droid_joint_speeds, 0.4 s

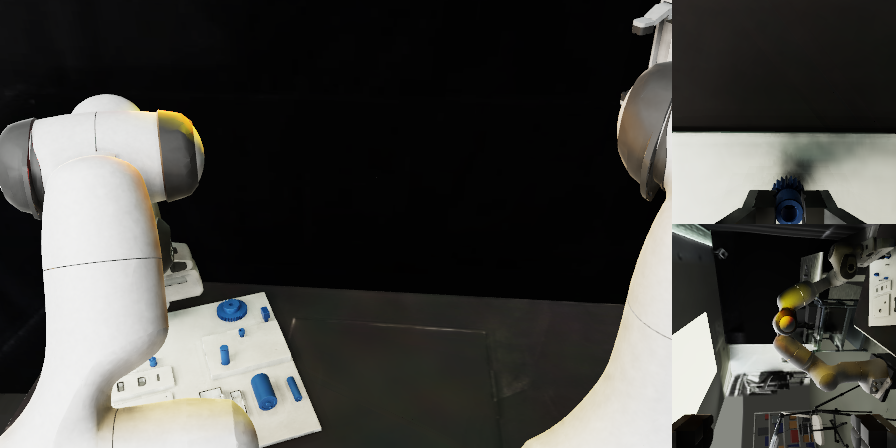R joints 7 6 -44 -95 67 32 17, 401 -310 615, -40 91 -10, 4 -10 -99, 78. L joints 14 38 3 -114 -3 151 42, 575 426 38, -1 0 -100, 38 -93 -1, 14. Camera -387 31 880, 84 3 -54, 4 -100 0

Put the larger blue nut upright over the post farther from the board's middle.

[0.00, 0.00, 0.00, 0.00, 0.00, 0.00, 0.00, 0.00, 0.00, 0.01, 0.00, 0.00, 0.00, 0.01, 0.00, 1.00]
